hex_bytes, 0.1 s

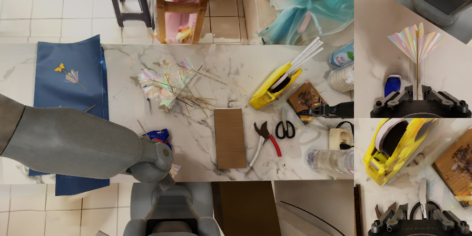R 486 608 111, -20 97 10, 98 21 -5, 30. L -51 698 -41, 1 100 -1, -85 0 -53, 16. Camera 720, 3 99 15, 100 -3 0

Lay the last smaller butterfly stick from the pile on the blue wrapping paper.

800800800800800800B4F7FD7F97F38037FB80FFFF
